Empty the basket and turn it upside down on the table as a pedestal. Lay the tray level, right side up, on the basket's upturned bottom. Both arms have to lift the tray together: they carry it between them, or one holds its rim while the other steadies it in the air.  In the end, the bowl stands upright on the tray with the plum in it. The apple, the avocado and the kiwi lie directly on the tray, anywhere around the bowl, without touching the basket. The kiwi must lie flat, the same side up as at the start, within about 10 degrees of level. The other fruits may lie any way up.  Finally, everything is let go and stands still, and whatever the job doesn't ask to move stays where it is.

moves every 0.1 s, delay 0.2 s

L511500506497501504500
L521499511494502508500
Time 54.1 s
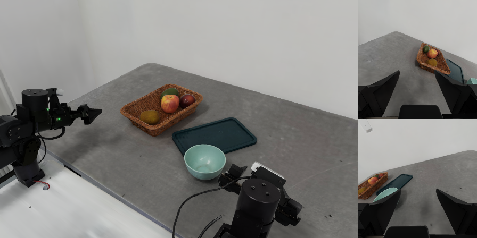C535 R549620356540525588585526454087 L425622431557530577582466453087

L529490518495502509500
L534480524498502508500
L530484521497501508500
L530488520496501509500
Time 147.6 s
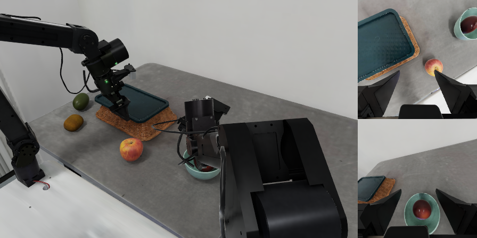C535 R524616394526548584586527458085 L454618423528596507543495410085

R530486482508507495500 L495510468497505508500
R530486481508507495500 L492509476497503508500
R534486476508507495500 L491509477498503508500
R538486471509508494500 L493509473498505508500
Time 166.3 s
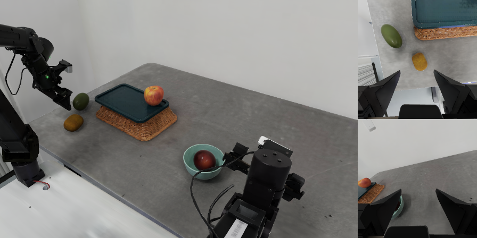C535 R550613365533530590587528459085 L395624445515597519574501433083

R514487496504507496500 L512530497504490494500
R515486496504508496500 L511534502502492495500
R515487496504508496500 L511535506501496497500
R514487496504508496500 L509531507
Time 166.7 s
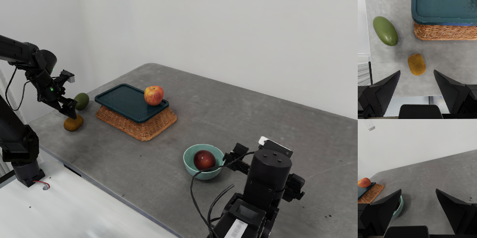C535 R551613365533530589587528459085 L397633444517595525580501440083

R514487496504507495500 L506527505
R514487496504507495500 L503515502
R514487496504507495500 L501507497
R513487496504507496500 L501503495498499499494
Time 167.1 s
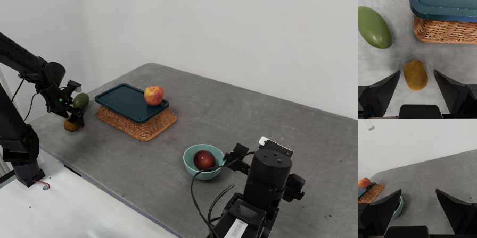C535 R551613365533530589587528458085 L400644447518594527581501442083

R513487496504507496500 L501503494498499499494
R514488496503508496500 L501503494498499499488
R514488496503508496500 L500504493497500500488
R514488496504508496500 L500504493497500500488
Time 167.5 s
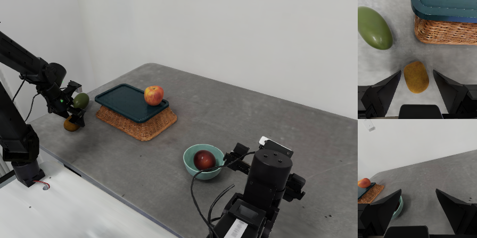C535 R551613365533530590587528459085 L400644448518594528582501443076

R514487495504508496500 L500504493497500500488
R514487495504508496500 L501503493497500499488
R514488495503508496500 L501503493497500499488
R514489496503508496500 L501503493497500499488
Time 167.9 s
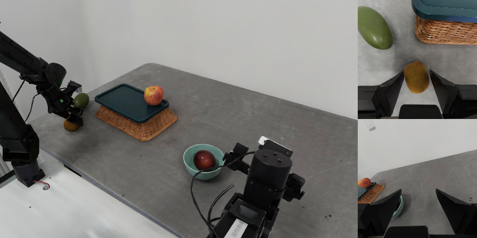C535 R550613365533529590587528459085 L400644448518594528582502443059

R514488496503508496500 L502503493497500499488
R515487496504508495500 L502503493497500499494
R515487495504508495500 L501503493497500499494
R515487496504508496500 L500494493497500499494
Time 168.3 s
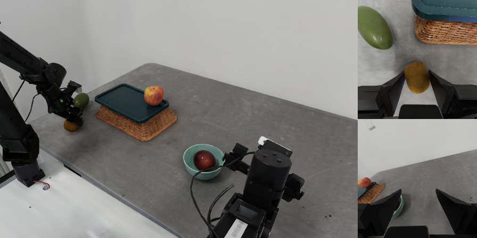C535 R550613365533530590587528459085 L400644448518594528582502443054

R515488495504508496500 L499484493497500499504
R514488495504508496500 L499473495
R514487496504507496500 L499469494
R514488496503507496500 L499474492497501499500
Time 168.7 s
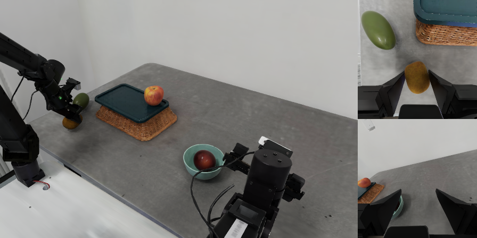C535 R551613365533530590587528459085 L399640448518594528583502444054

R514488496503508496500 L500480491496501499500
R514487496504508496500 L501490492496501499500
R514487496504507496500 L502497493497501498500
R514487496504508495500 L502502493497501498500
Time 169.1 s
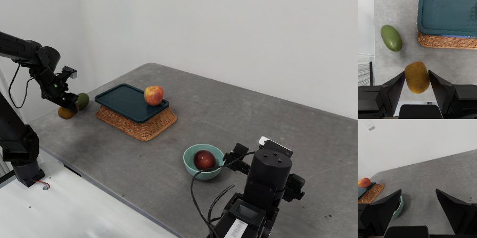C535 R550613365533530590587528459085 L398630448517594528583502444054

R514487496504508495500 L502502494
R514487496504508496500 L502502494
R515488495504508496500 L502502494
R515488495504508496500 L503502494
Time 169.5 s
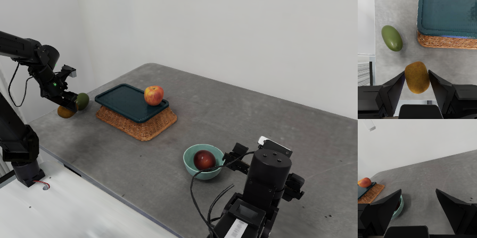C535 R550613366533530590587528459085 L398629448517594528582502443054

R515487495504508496500 L503502494
R514487496504508496500 L502501495
R514488496503508495500 L502501496
R514488496503507495500 L502501496
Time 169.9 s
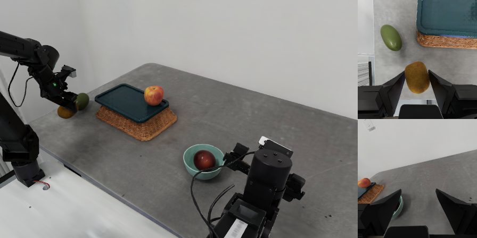C535 R551613365533530590587528459085 L398629447518595527582501443054

R515488495504508496500 L502501496
R514487495504508496500 L502501496
R514487496504508496500 L502501497
R514488496503507496500 L502501497
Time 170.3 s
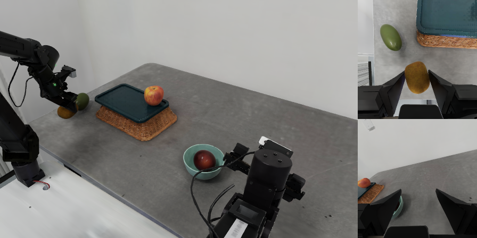C535 R551613365533530590587528459085 L398629447518595527582501443054

R514488496503507496500 L502501496
R514488496504508496500 L502501496
R513487496504508496500 L502501497
R514487496504507496500 L502501496
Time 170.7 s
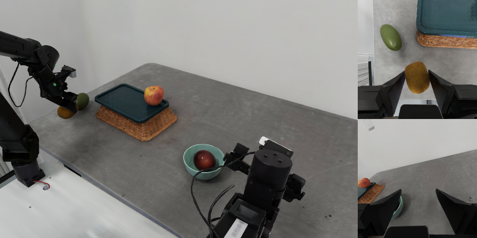C535 R551613365533530589587528459085 L398629447518595527582501443054

R515488495504508496500 L502501496
R514488495504508495500 L502501497
R513487496504507495500 L502501497
R513488496503507496500 L502501496
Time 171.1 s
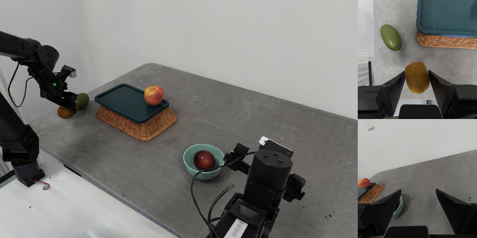C535 R551613365533530590587528459085 L398629447518595527582501443054

R514488496503507496500 L502501496
R514489496503508496500 L502501496
R514487496504508496500 L502501496
R514487496504508496500 L502501497
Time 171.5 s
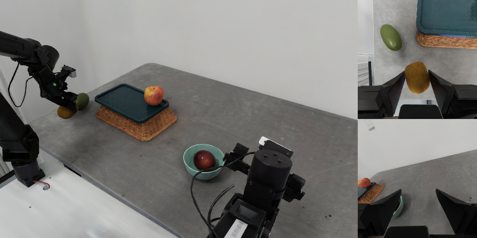C535 R551613365533530590587528459085 L398629447518595527582501443054

R515487496504508496500 L501501497
R515487496504508495500 L501501498
R514487496504508495500
R514487495504508496500
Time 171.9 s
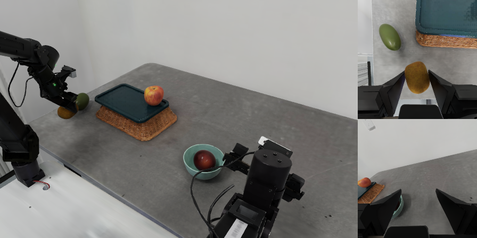C535 R550613365533530590587528459085 L399629447519595526582500443054

R515488495504508496500
R515488495503508496500
R514488495503508496500
R514489495503508496500
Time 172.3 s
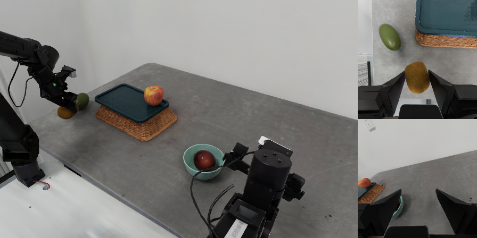C535 R551612365533529590587527459085 L399629447519595526582500443054

R514488496504507496500 L509495507500496500500
R514487496504507496500 L518489515500493500500
R514487496504508496500 L523483522501489501500
R513488496504507496500 L523482524501487501500
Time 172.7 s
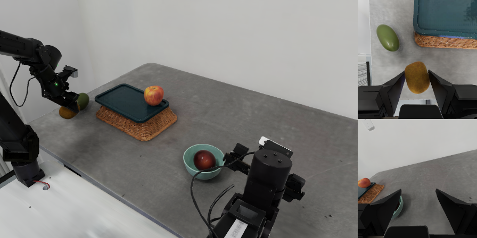C535 R551613365533530589587528459085 L401629448519595525582499443054

R514487496504507496500 L522484522500487501500
R514487496503508496500 L522485523500487501500
R514488496503508496500 L523486523500487501500
R514488496504508496500 L523486524501487501500
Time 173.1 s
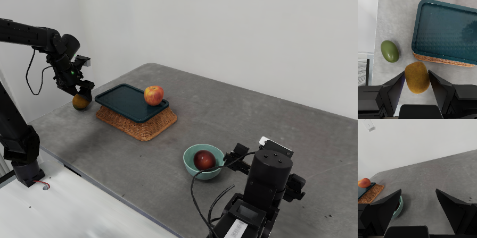C535 R551613365533530590587528459085 L411623456515595528588499453054

R515487496504508495500 L523488524501487501500
R515487496504508495500 L524490525500487502500
R515488495503508496500 L524491525500487502500
R514488495503508496500 L524494525501487501500
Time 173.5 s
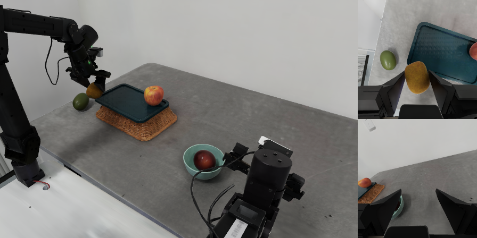C535 R550613366533529590587528459085 L422618465512595529594499465054

R514488495503508496500 L524497526501487501500
R514487496504508496500 L525499526501487502500
R515487496504508496500 L524504525501487502500
R515487496504508495500 L523509524501487502500
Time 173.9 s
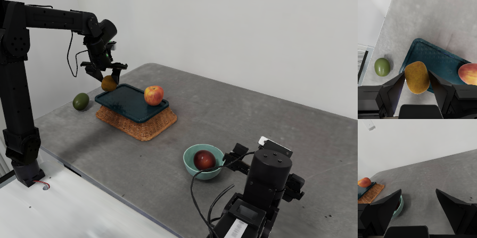C535 R550613365533530590587528459085 L433616474508595530598499478054

R515486496504508495500 L517510520501489502500
R515487496504508495500 L508517514501493502500
R515487495504508496500 L502524509501495502500
R515487495504508496500 L499523507502497502500
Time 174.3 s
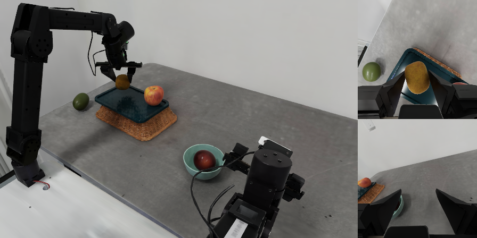C535 R550613366533530590587528459085 L443620481504595530599499489054

R514488495504508496500 L498519505502498502500
R514488496503508496500 L498509505502498502500
R514488496503508496500 L498504506502498502500
R514489495503508496500 L497503504501499502514
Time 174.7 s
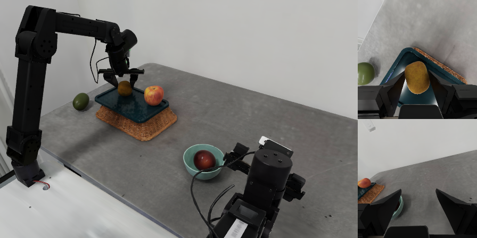C535 R551613365533529590587528459085 L443626482503595530600499492054

R514488495504508496500 L497503504501499502514
R514487496504508496500 L497503504501499502510
R515488496504508496500 L498502504
R515488495503508495500 L498501504
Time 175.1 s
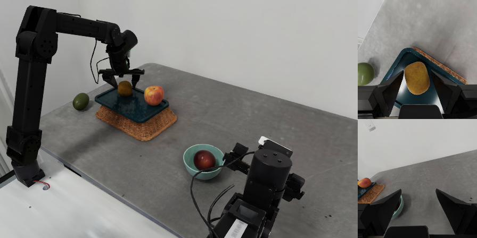C535 R550613365533530590587528459085 L443627482503595530600500492066

R515488495503508495500 L498501504
R514488495504508496500 L497501504
R514488495504508496500 L497488499
R515488495503508496500 L497476495
R515489496503508496500 L491463489502500502500
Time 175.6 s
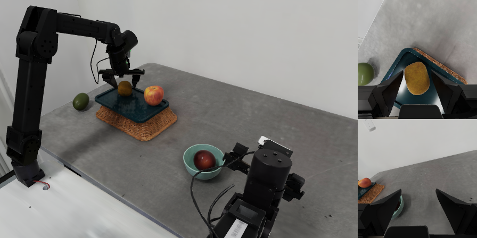C535 R550613366533529590587528459085 L443627482503595530600500492067

R514489496503508496500 L486457486502501501500
R514487496504508496500 L473474489502503502505
R515487495504508496500 L464493493502505502505
R515487495504508496500 L461505497502506502500
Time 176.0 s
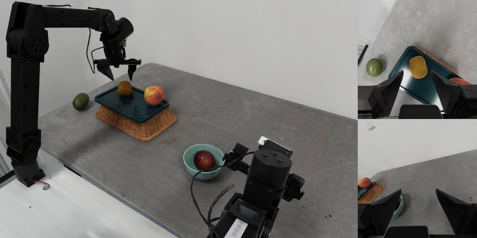C535 R550613366533530590587528459085 L441614477504595531600499491068

R514487496504508495500 L464507500503507501500
R514487496504508495500 L465507502504508500500
R514487496504508496500 L464510502504508500500
R515487495504508496500 L463510502504508500508
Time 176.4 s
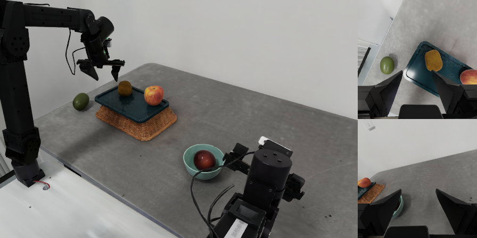C535 R550613366533530590587528459085 L426614475506595532599499484071

R515488495504508496500 L464509502504509500508
R514488495504508496500 L464509502504509500500
R514488496503507496500 L466509502504509500500
R514488496503507496500 L469508502504508501500
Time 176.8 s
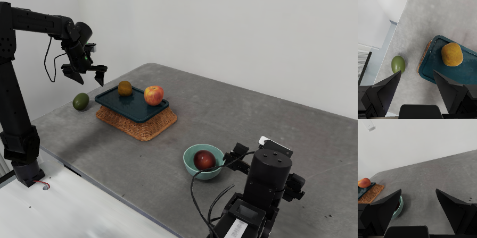C535 R551613365533530590587528459085 L414618474509594534597499477078

R514488495503508496500 L475507502503507501500
R514487496504508496500 L480505502503506500500
R514487496504507496500 L486504502502504500500
R514486496504507495500 L488503502502503500506
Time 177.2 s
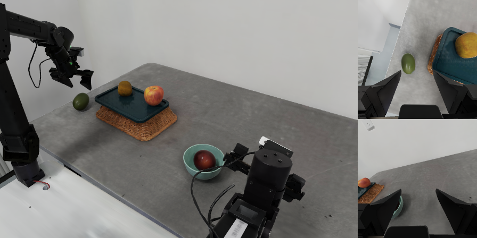C535 R551613365533530589587528459085 L402621473513593536595499469078

R514487496504508495500 L490503501502503501506
R513487496504507496500 L490502501
R514487496504507496500 L491502502
R514487496504508496500 L491502502501502500500
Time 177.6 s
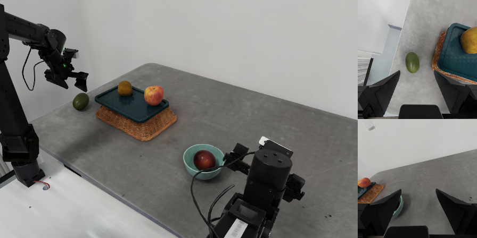C535 R551613365533530590587528459085 L397623473515592536593498465084

R514487496504508495500 L491502501
R514487496504508495500 L492503501501502500500
R515487496504508495500 L495503501
R514487496504508496500 L497502501
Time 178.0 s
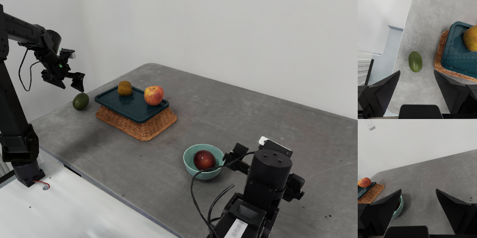C535 R550613365533530590587528459085 L394623473516592537593498463084

R514488495504508496500 L499501502
R514488495503508496500 L499501501
R515489495503508496500 L499501501
R515489495503508496500 L499501501
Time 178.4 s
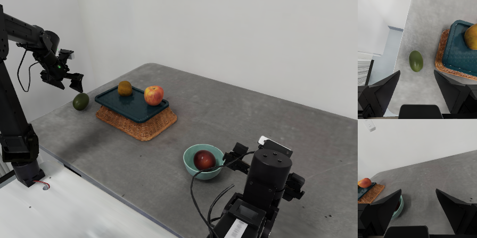C535 R550612366533529590587528459085 L393624473517591537592498462084

R514488496504508496500 L499501502
R514488496504508496500 L499501502
R514487496504508496500 L499501502
R515488495503508496500 L499501502
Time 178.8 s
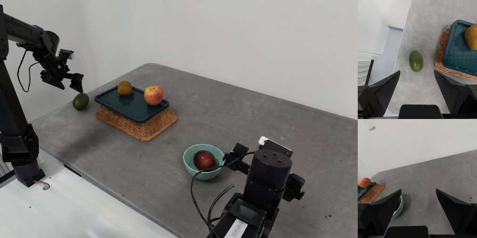C535 R550613365533530590587528459085 L393624473517591537592498462084

R515488495503508496500
R515488495503508496500
R514487496504508495500
R514487496504508495500
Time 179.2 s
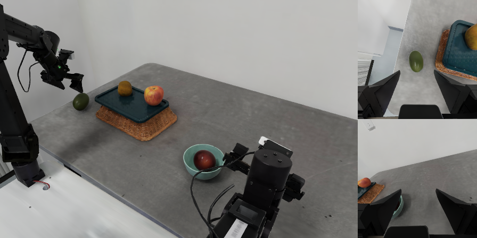C535 R550613365533530590587528459085 L393624473517591537592498462084

R511489497503506496500
R509491497503505497500
R509491497503505497500
R509491497503505498500
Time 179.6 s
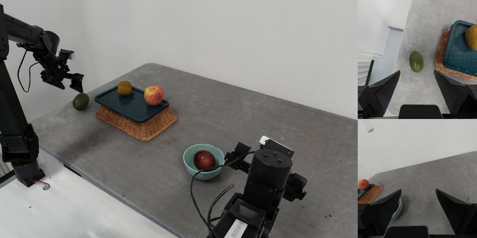C535 R552612365535528589586527457085 L393624473517591537592499462084

R509492497503505498500
R509492497502505497500
R509492498502505497500
R509492498502504497500
R509491497503505497500
R509490497503505497500
R508491498503504497500
R508492498503504497500
R508491498503505497500
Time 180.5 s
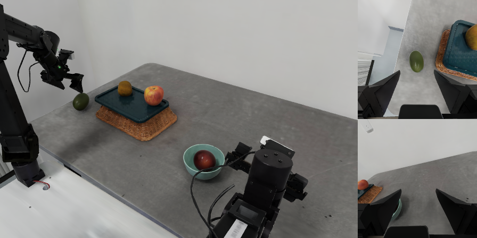C535 R552612365536528589586527457085 L393624473517591537592499462084

R508492498502505498500
R508493497502504498500
R509493497502505498500
R509492497502505497500
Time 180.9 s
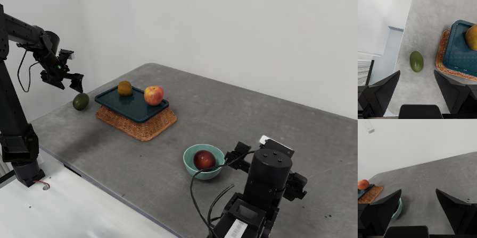C535 R552612365536528589586527457085 L393624473517591537592499462084

R508492497502504497500
R508492498502504498500
R508492498502505498500
R508492498503504497500
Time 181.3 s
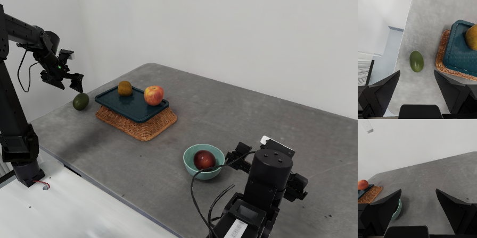C535 R552612365536528589586527457085 L393624473517591537592499462084

R508492497502504497500
R508492497502505497500
R508493497502505498500
R508493497503504498500
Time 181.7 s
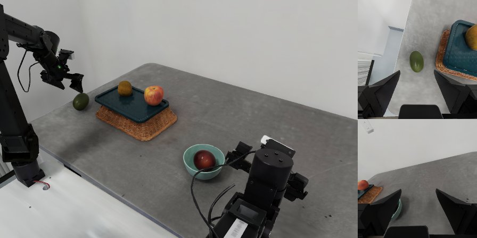C535 R552611365536528589586527457085 L393624473517591537592499462084

R509493497503505497500
R508492498502504497500
R508493498502504497500
R508493497502505498500
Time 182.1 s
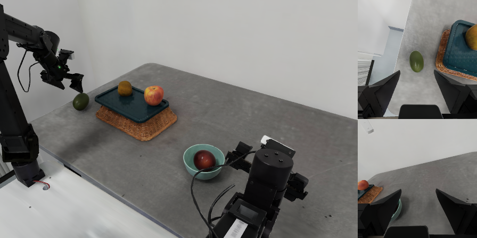C535 R552611365536528589586527457085 L393624473517591537592499462084

R508493497502505498500
R508493497502505498500
R508493497502504497500
R508492497502504497500
R508492497502505497500 L501502502496499502500
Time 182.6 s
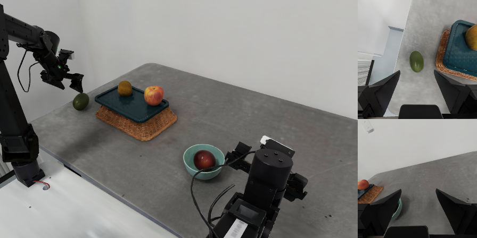C535 R552612365536528589586527457085 L393624473517591537592499462084

R508492498502505497500 L502504505493497503500
R508492498503505497500 L503506506490496504500
R509492497503505497500 L503506506489494504500
R509492497503505497500 L503508505488494504500
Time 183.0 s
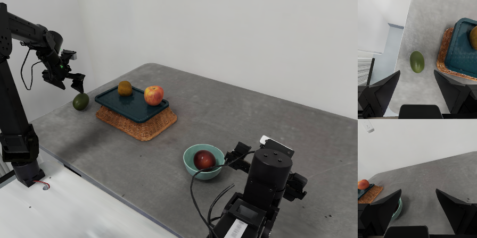C535 R552612365535528589586527457085 L393625475513594532593500463084

R509493497502505498500 L503509505487494504500
R509493497502505498500 L503512505487494505500
R509493497502505498500 L503515505487494505500
R509493497502504498500 L502524503490495504500
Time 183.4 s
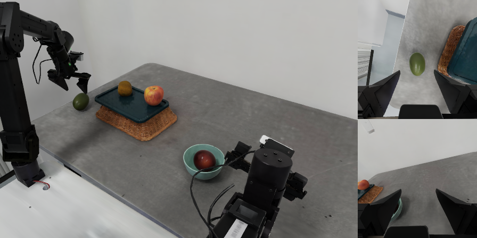C535 R552611365536528589586527457085 L394628478508597521595500467084

R509493497502504497500 L501532502494497502500
R508493497502504497500 L500531502497498501500
R507493498502505497500 L501528503
R507493498502505497500 L501516502
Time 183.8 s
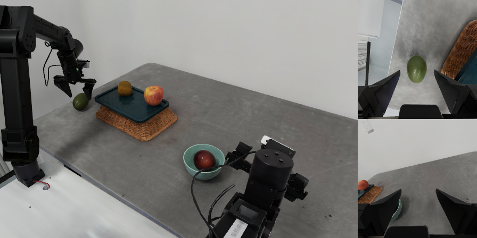C535 R552611365536528589586527457085 L395638480503600508596500472084

R509493497502505498500 L500506501
R510493496502505498500 L500501500500499500494
R509493497502505498500 L501500499500499500494
R507493498502504497500 L501500499499499500488
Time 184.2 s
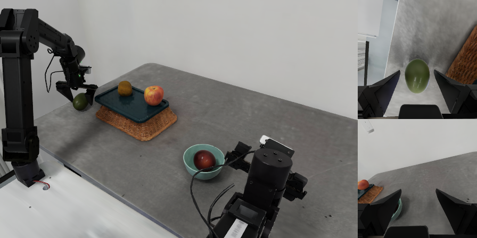C535 R552612365536528589586527457085 L395643481503600508596500472083

R507492498503504497500 L501501498499499500488
R508492497503504497500 L501500498499500500488
R508492497503504498500 L501500499499500500488
R508493497502505498500 L501500498499500500488
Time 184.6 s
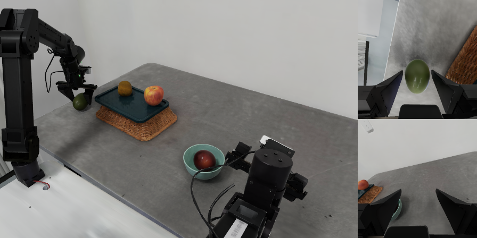C535 R552611365536528589586527457085 L395643481503600509596500473068

R508493498502505498500 L501500498499499500488
R508494498502504497500 L501500498499499500488
R509493497502505497500 L501500498499500500488
R509492497502505497500 L501500498499500500494
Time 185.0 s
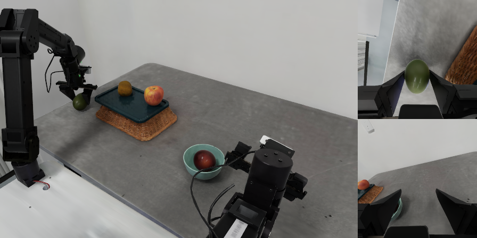C535 R552611365535528589586527457085 L395643481503600509596500473056

R508493497502505498500 L501500498499500500494
R508493497502505498500 L500491498499499500494
R508492497502505497500 L500482498499499500504
R509492497502505497500 L501471498
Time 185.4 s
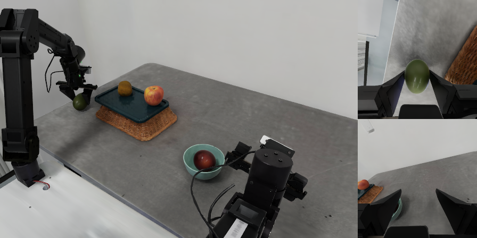C535 R552612365535528589586527457085 L395643481503600508596500473056

R509492497503505497500 L500465498
R509492497503505497500 L500469497
R509492497503505497500 L500475496
R509493497502505498500 L500486496
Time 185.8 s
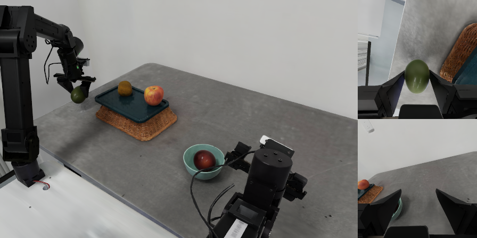C535 R552611365535528589586527457085 L395633481502600509596500473056

R509493497502505498500 L500493497
R509494497502505498500 L500497498
R509493497502505497500 L500498499
R509493497502505497500 L500498499
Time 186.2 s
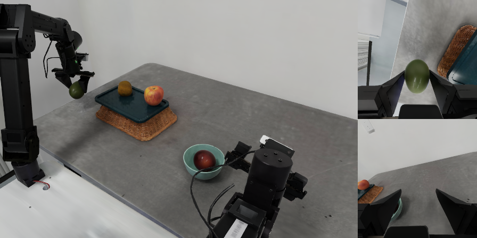C535 R552611365536528589586527457085 L395629481502600508596500473056

R509493497502505497500 L500498499
R509493497502505498500 L500498499
R509493497502505498500 L500497499
R509493497502505498500 L500497499
R509493497502505497500 L500498500
R508493497502505497500 L500498500
R507493498502504498500 L500498500
R506493498502503498500 L500498500
